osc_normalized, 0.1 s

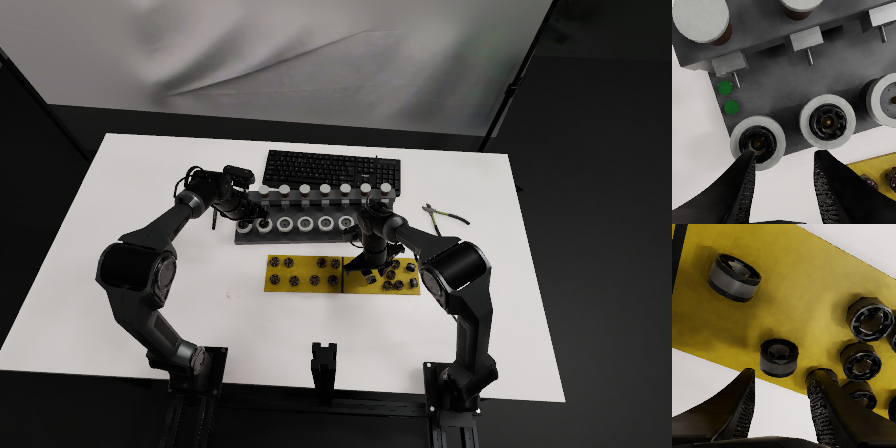R 264 -115 55, -17 -9 -98, 44 -90 0, 33. L 374 237 128, 26 -7 -96, -21 -98 1, 34. Camera -131 -20 983, 50 1 -86, 6 -100 2

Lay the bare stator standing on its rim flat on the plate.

[0.000, 0.000, 0.000, 0.000, 0.000, 0.000, 0.35, -0.028, 0.052, 0.012, 0.000, 0.000, 0.033, 0.34]
